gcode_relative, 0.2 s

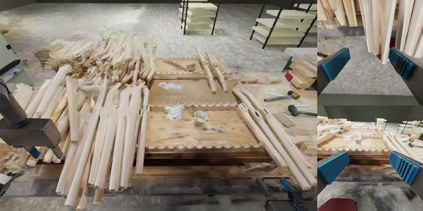R 271 -389 181, 94 1 -35, 2 -100 3, 74. L 347 395 225, -1 2 -100, -1 -100 -2, 74. Base. Camera 56 0 717, 75 0 -66, 0 -100 1

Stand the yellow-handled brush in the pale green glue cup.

M100 (base) 9.1 1.7 0.0
